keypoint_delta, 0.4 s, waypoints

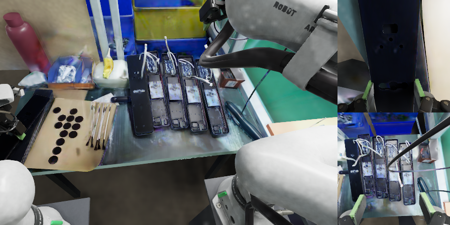R 166 295 501, -8 86 50, 99 1 14, 91. L -509 676 356, 0 100 -1, 98 0 -19, 72. Camera 711, 6 81 58, 100 -8 0

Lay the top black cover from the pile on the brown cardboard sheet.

L583469522485501509517501488
